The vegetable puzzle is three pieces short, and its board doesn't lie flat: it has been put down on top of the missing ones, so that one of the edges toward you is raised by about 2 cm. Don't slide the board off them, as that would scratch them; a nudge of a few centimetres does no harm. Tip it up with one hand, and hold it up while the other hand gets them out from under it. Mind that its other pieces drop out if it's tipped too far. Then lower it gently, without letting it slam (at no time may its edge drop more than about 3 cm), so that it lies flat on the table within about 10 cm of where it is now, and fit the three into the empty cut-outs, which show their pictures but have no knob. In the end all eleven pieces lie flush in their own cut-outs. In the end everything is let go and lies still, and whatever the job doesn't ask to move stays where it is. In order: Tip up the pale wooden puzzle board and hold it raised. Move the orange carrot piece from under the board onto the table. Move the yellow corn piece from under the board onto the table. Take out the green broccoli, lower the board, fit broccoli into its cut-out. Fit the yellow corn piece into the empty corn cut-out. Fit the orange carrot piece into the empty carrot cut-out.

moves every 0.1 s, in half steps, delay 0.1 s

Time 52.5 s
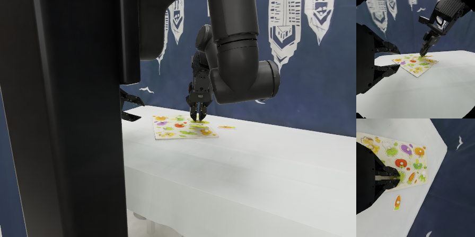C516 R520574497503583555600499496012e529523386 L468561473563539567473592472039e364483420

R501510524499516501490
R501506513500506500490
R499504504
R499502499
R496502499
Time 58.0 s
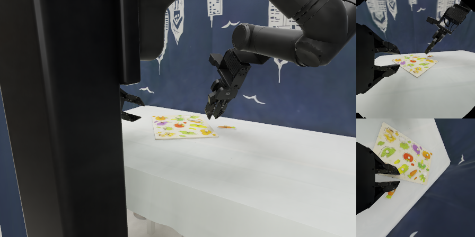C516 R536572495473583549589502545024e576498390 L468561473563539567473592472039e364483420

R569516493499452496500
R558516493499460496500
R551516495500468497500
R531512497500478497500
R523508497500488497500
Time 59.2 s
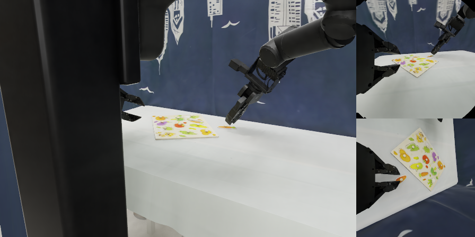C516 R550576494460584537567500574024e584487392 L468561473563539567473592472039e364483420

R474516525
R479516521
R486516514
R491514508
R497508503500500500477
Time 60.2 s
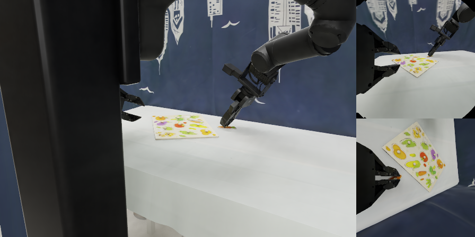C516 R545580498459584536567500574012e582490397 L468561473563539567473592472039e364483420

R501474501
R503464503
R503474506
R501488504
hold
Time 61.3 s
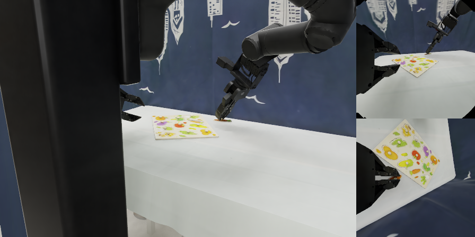C516 R536573505468585543579499561012e577494401 L468561473563539567473592472039e364483420

R391498557501534504490
R416508543500526503490
R433514529500520506490
R467514518500514503490
R474512508499508501490
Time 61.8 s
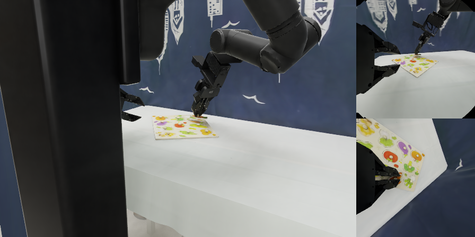C516 R519574515476584549590500544012e562507411 L468561473563539567473592472039e364483420

R490506504
R493502501
hold
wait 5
R500510500
R500520500
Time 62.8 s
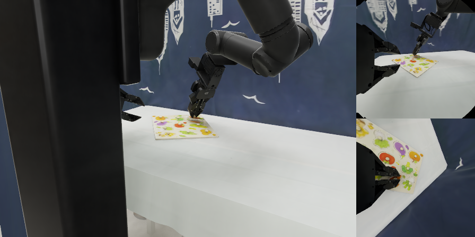C516 R517575516478584550591500541012e559509412 L468561473563539567473592472039e364483420

R499520499
R497514497
R499506499500498500514
R497504497
hold
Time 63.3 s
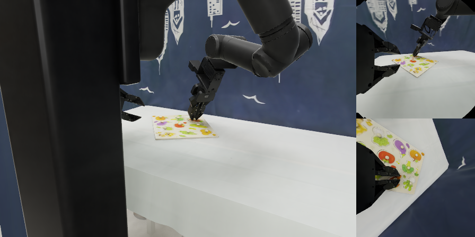C516 R517578516477584549591500542020e559509412 L468561473563539567473592472039e364483420

R500500500500498500494
R499500499500498500491
R496500499500500500492
R499498504
R497498508
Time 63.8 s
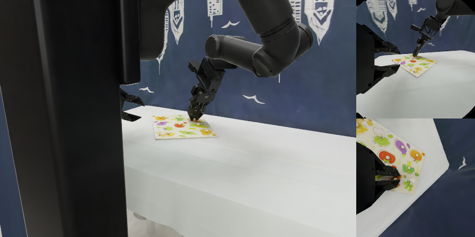C516 R517579516477584549591500542015e559509411 L468561473563539567473592472039e364483420

R506498506
R510498501
R506500494
R499498490
R492500494
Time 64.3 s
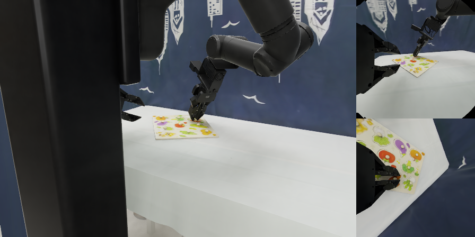C516 R518578516477584549591500542015e559509412 L468561473563539567473592472039e364483420

R487500499
R494498503500500500510
R501500501500500500510
R501490501500500500508
R501478501
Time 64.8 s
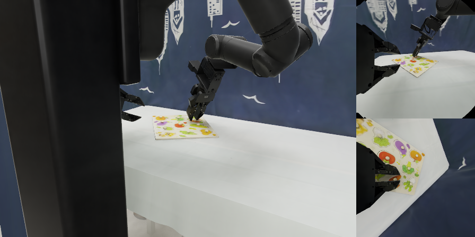C516 R517578515477584549591500542023e559509411 L468561473563539567473592472039e364483420

R507458490
R514446480
R511466486
R504488496
hold
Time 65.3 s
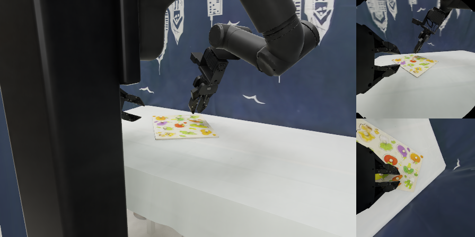C516 R519570513478584549591500542024e561508409 L468561473563539567473592472039e364483420

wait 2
R503486489500500500507
R507474479500500500507
R519446465501500501521
R524424451501500501518
R529422455501500499523e533482473
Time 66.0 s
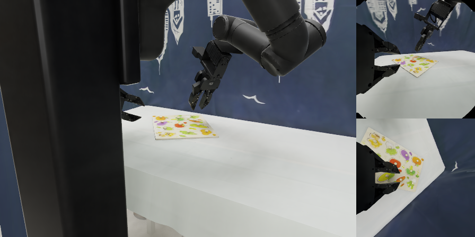C516 R520563507477584549591501542037e563508406 L468561473563539567473592472039e364483420

R523432461501500499515e531480480
R523452477501500499513
R516468490503502500507
R507486496
R503496497e511490497
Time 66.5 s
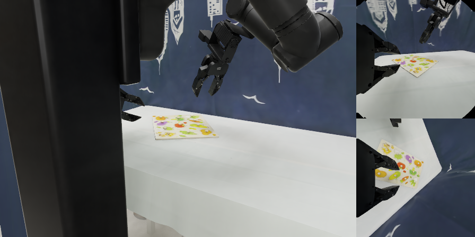C516 R525551499477584549591500542059e568505402 L468561473563539567473592472039e364483420

Re511490500
R504500501
hold
hold
hold
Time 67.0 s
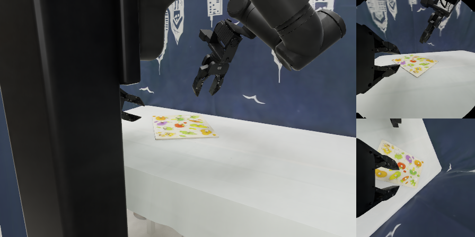C516 R525551499477584549591500542059e569504401 L468561473563539567473592472039e364483420

hold
hold
hold
hold
hold
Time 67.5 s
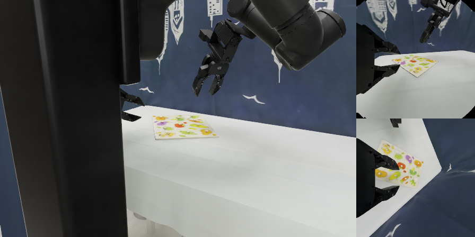C516 R525551499477584549591500542059e569504402 L468561473563539567473592472039e364483420

hold
hold
hold
hold
hold
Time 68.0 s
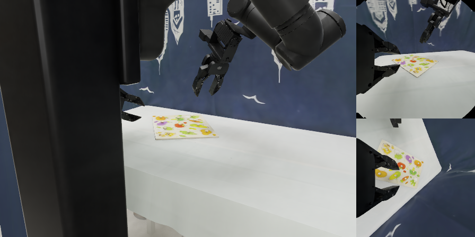C516 R525550499477584549591500542059e569504402 L468561473563539567473592472039e364483420

done
